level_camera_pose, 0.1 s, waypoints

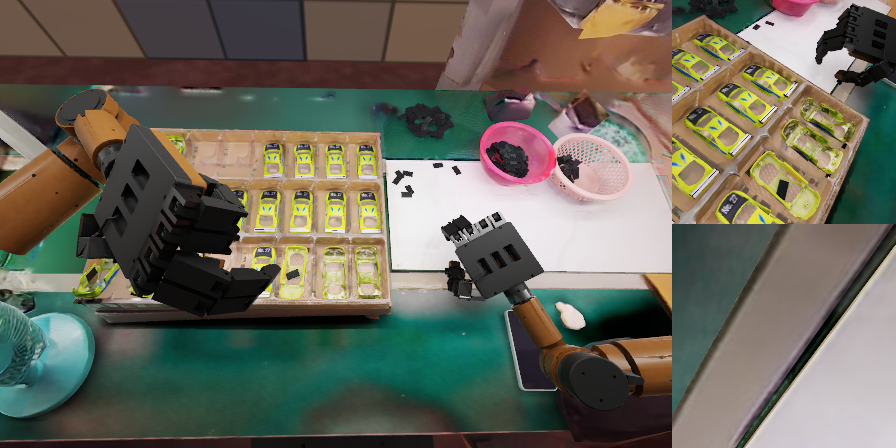R 321 750 270, 6 96 26, -15 26 -95, 58, tips -96 -73 150, -109 -132 153, -85 -150 152, -37 -90 43, -19 -109 34. L -126 419 122, 49 87 2, 85 -47 -24, 67, tips -95 70 152, -115 139 154, -91 159 152, -37 90 43, -19 109 34. Camera 776, 2 91 41, 100 -3 0
R580688317506596526485526405058t500500500i500500500m500500500r500500500l500500500 L469605280549587502585453476067t500500500i500500500m500500500r500500500l500500500

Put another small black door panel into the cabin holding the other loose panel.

R580686317505596526485526405056i501502500m501501500r499499500l500500501 L468605280549587502585453476066t501500500i499501500r500500499
